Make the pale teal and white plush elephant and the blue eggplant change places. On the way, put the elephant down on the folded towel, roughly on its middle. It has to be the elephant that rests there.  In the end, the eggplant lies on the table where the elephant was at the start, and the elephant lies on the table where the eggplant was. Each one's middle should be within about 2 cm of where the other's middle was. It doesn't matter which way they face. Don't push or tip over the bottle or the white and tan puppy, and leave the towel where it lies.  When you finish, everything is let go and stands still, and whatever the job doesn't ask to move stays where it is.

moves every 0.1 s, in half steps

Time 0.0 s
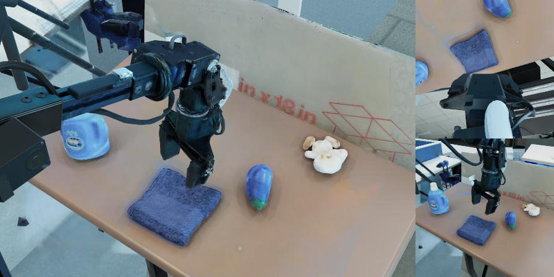C547 R490636365487599491442500582050

R500504524500504498500
R500510550502506496500
R497518585503508494500
R495524611503510492500
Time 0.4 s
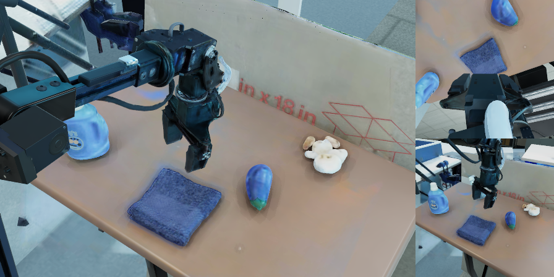C547 R490637375490599492449501586050

R494528621503508494500
R492530623503506492500
R492532621503510492500
R492532621503510492500
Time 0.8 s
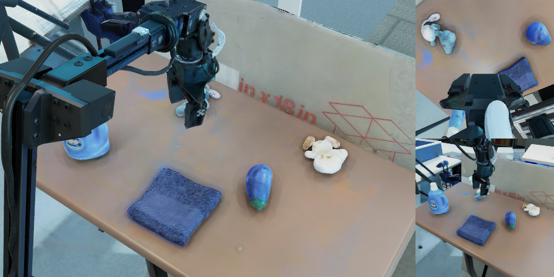C547 R490641400496600497458501591050

R491540613503508492500
R491548605501508494500
R492552571500506496500
R493554541498504496500
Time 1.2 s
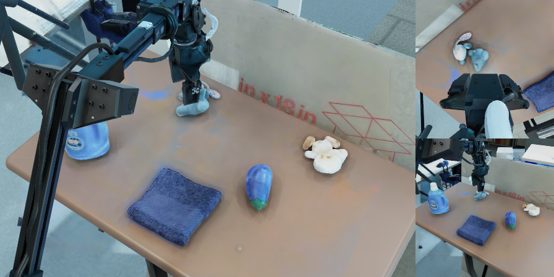C547 R489649417500600498465501594050

R500532518
R501510508
R500504504
R502502504
R502502504
R502502504
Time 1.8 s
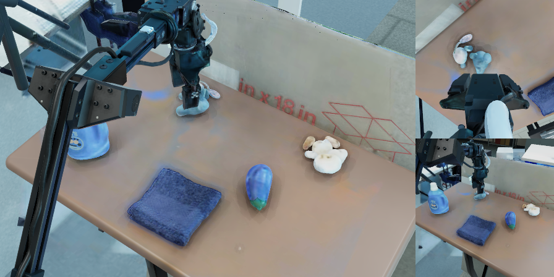C547 R489651418500600497466502594050

hold
hold
hold
hold
R502514504
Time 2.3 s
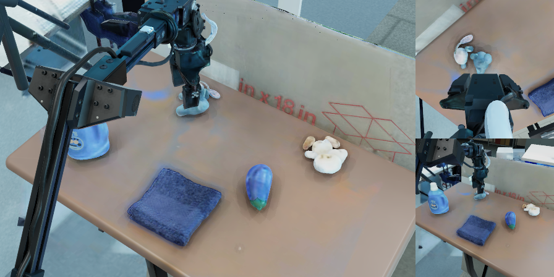C547 R489651419501600498465502594050

R504530506502502500500
R502540502
R500544498
R498540494
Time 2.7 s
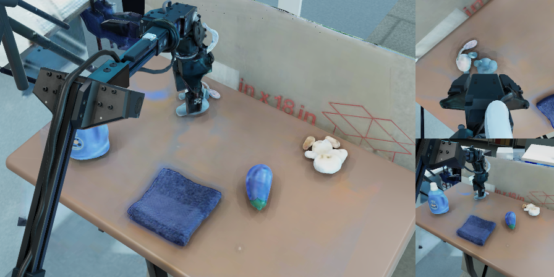C547 R490657421502600502466499594050

R498534494
R499518494496500502460
R498508494496500502460
R498504494498500502474
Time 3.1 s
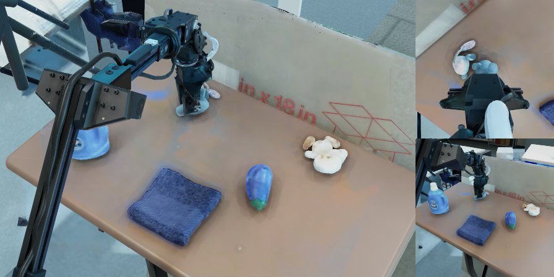C547 R490660421502600501466500594018

R498504496498500502492
R498504496498500502492
R498504494498500502492
R500486498
R502466504
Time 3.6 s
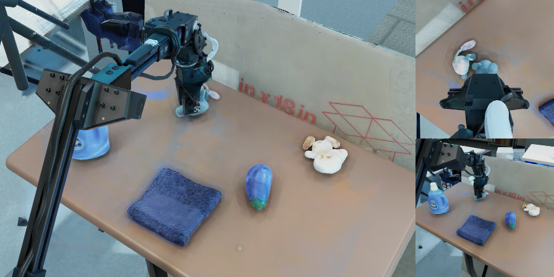C547 R489659420501600499466501594018

R502446496
R503430490
R503454492
R504470500
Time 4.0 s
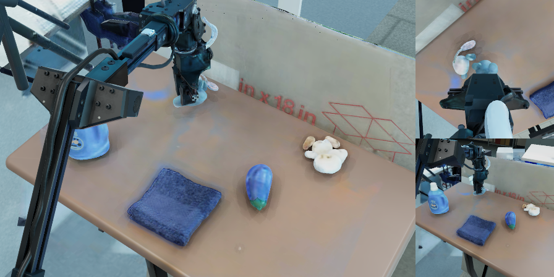C547 R489653419500600497466503594018

R504488498
R502490498
R504490500
R504488502
R502490500
R502494500
R502496500
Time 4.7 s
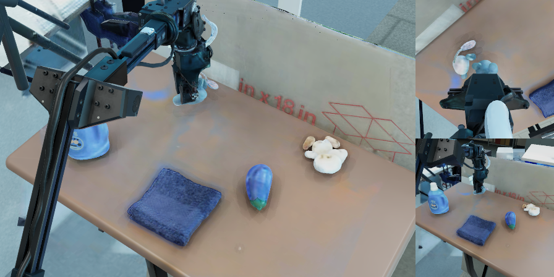C547 R489652419500600498466502594018

hold
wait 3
R496496480500494500490
R494490458500490500490
R496490428500484500490
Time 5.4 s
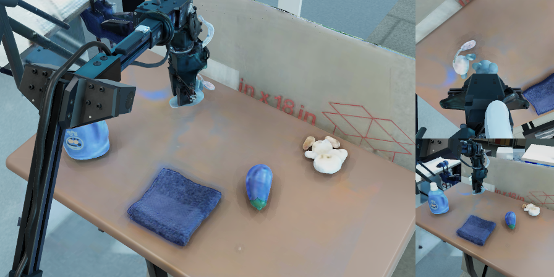C547 R487650414500600498459502591018

R496496408500478500490
R499496394500478500490
R499494392502478500490
R497496392502480500490
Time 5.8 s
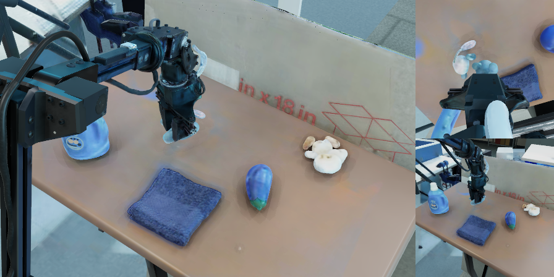C547 R486650393500600498443502582018

R497496392502480500490
R497500392502478500490
R497504392502480498490
R496514404502484500490
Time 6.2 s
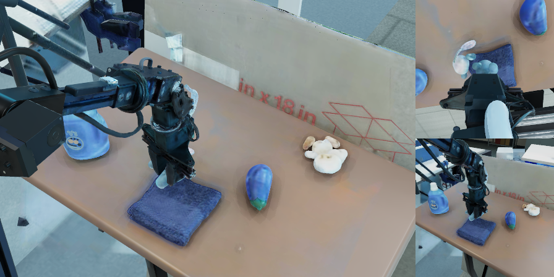C547 R485650372501600498428502570018

R497524416500484500490
R500534448500490500490
R500540472500494500490
R501532488
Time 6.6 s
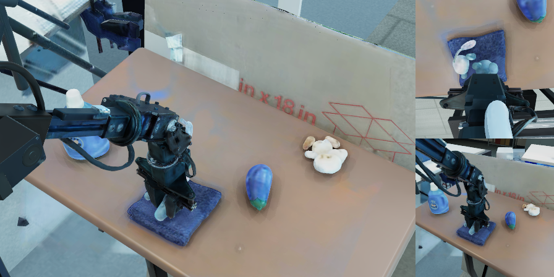C547 R484655364502600500423501563018

R499528492
R499520494498502502533
R497516492498502502533
R498512494498502502522
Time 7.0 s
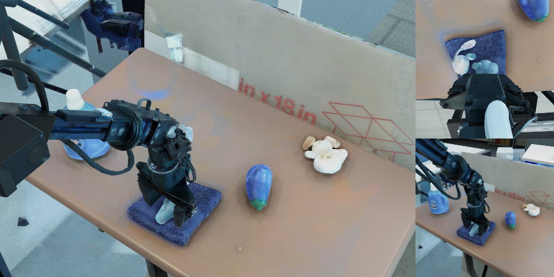C547 R485657364502600501423501564048

R498512494
R499510494
R499510494
R499506494
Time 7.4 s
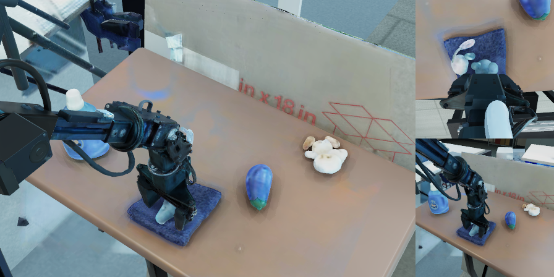C547 R485658363502600500423501564049

R500504496
hold
hold
hold
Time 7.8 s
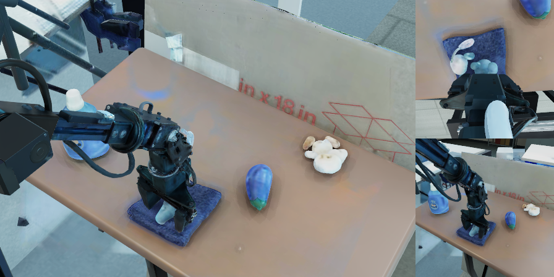C547 R484658363501600500423501564049

hold
hold
hold
R502486504
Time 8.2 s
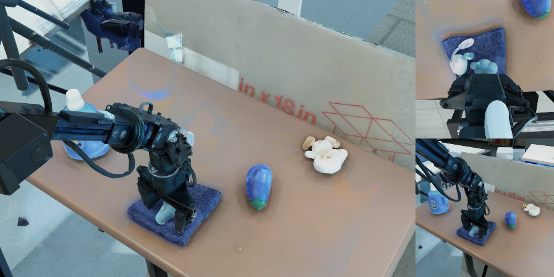C547 R484658363501600500423501564049

R505470508
R504454506
R504440506
R521440514504490496500
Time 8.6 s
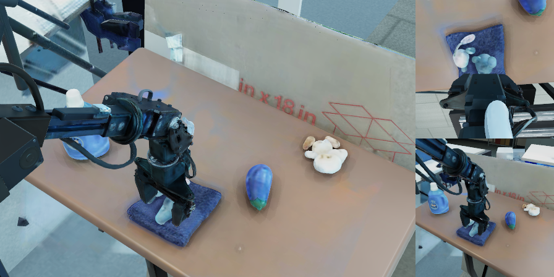C547 R484652362499600497422501563049

R542446523504480496500
R579466537504468498500
R609482549502460498500
R619504550498462500500
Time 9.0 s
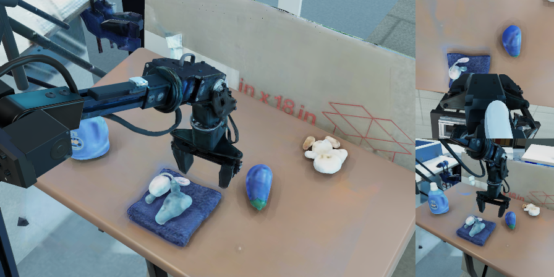C547 R501645371502600500408502539049

R616514548498460502500
R583528533498470502500
R554536520498482500500
R523520510498490500500
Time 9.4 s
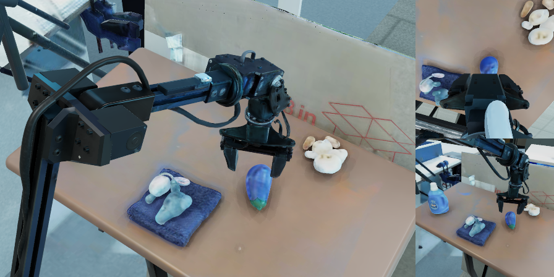C547 R515650377500600499402501520049

R506504505
R504496504
R504494504
R504494504
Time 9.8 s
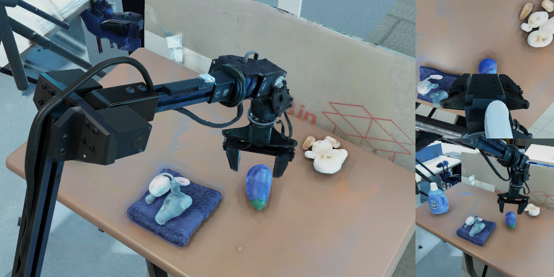C547 R516650378501600499402501519049

hold
hold
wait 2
R504514498
R508530495500502500500
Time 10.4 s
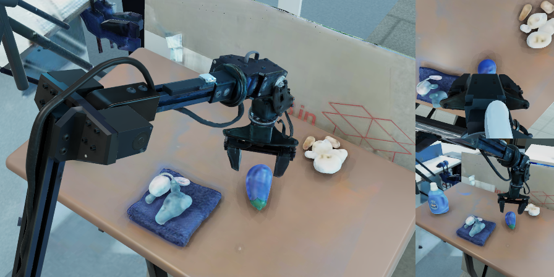C547 R517651378501600500402501519049

R506542498
R502548496
R498542496
R496532496
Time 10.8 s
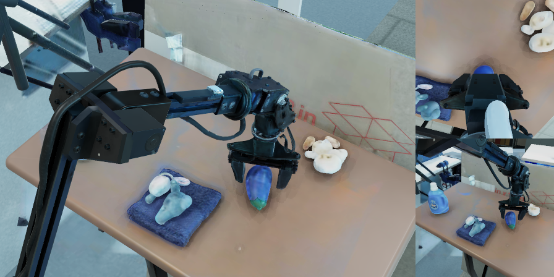C547 R518658378502600500402502520049

R496518498500500502477
R496510498500500502477
R498504498500502500488
R498504498500502500492
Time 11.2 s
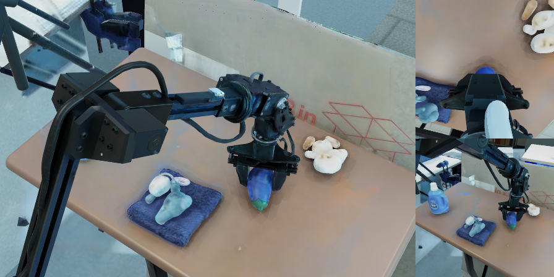C547 R518659378502600500402502519035

R498504498500500500493
R498504498500500500493
R500486502
R502468506
R501446510
R497428516
R497448516
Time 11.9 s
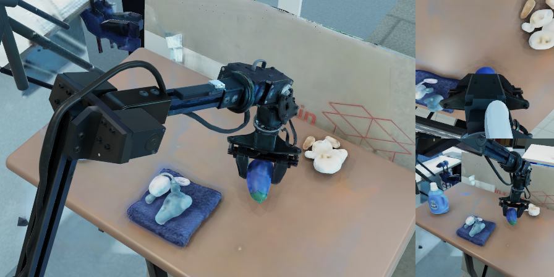C547 R518653378499600497402499520035

R499472510
R497488506
R499490506
R497488506
R497488506
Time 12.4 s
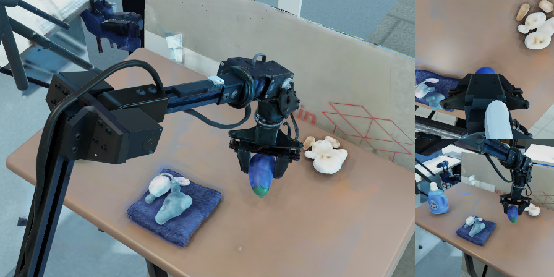C547 R518652378499600498402500520035

R498492504
R498494504
R500494502
R498496502
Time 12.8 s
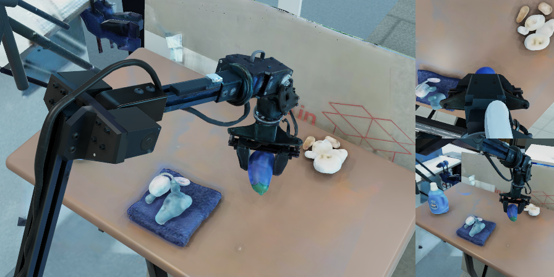C547 R518651379500600498402500520035

hold
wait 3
R488502525500506500490
R476500550502512500490
R459504582502514500490
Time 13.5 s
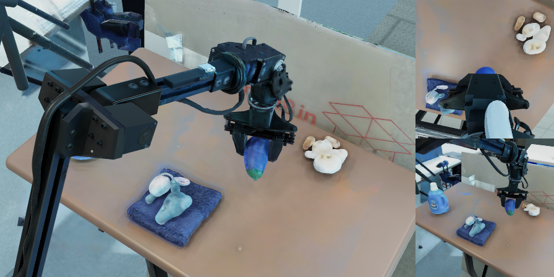C547 R516648386502600501404502529035

R448506601500518500490
R443514609500518502490
R443514609500518502490
R443518607498518502490
